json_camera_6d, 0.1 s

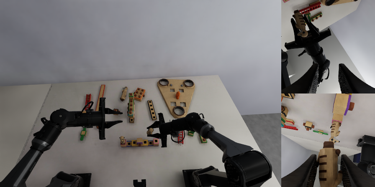R 49 197 744, -80 30 53, 5 90 -44, 32. L -92 101 615, 85 4 52, -2 -99 10, 27. Camera 887, -3 -62 -79
{"right": {"position": [0.049, 0.197, 0.744], "rotation": [0.602, 0.325, 0.729, 0.047, 0.898, -0.438], "gripper": 0.032}, "left": {"position": [-0.092, 0.101, 0.615], "rotation": [-0.522, 0.095, 0.848, -0.015, -0.995, 0.102], "gripper": 0.027}}

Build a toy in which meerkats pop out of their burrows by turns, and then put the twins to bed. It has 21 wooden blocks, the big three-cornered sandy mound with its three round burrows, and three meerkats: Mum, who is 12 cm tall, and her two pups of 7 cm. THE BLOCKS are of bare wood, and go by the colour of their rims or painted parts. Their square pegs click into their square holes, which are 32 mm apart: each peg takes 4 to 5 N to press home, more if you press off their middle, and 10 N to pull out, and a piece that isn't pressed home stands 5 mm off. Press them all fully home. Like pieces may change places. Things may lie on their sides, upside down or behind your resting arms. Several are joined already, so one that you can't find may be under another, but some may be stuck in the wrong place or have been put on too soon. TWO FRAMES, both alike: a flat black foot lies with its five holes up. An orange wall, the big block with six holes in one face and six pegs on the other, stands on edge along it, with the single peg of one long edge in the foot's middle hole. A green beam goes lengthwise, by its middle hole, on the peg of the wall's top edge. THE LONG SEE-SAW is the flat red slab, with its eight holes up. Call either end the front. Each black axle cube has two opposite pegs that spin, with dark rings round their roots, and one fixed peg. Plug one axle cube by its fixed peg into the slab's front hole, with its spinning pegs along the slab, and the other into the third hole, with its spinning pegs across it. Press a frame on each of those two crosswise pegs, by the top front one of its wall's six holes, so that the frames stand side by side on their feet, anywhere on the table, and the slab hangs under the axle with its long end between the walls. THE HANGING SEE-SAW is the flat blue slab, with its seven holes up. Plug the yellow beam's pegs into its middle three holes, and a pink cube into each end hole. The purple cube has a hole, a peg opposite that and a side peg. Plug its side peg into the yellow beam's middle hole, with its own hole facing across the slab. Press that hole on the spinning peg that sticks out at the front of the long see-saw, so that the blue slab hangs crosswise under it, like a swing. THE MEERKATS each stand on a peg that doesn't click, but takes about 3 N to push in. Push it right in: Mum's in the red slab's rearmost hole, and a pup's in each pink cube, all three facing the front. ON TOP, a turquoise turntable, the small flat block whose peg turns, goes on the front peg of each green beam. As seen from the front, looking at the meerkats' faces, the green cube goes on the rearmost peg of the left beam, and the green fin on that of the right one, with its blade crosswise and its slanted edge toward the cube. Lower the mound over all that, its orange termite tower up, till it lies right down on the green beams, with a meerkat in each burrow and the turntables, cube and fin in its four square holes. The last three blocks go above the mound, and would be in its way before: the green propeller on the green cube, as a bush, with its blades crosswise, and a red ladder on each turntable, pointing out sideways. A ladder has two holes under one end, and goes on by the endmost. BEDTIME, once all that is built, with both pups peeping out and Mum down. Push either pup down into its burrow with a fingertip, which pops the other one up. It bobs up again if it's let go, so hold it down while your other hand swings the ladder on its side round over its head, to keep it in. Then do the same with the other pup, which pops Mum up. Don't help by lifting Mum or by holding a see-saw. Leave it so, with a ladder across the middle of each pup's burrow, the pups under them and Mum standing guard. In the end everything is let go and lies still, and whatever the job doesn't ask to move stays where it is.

{"right": {"position": [0.071, 0.215, 0.773], "rotation": [0.674, 0.380, 0.634, 0.031, 0.842, -0.538], "gripper": 0.000}, "left": {"position": [-0.076, 0.110, 0.637], "rotation": [-0.570, 0.108, 0.815, 0.076, -0.980, 0.183], "gripper": 0.027}}
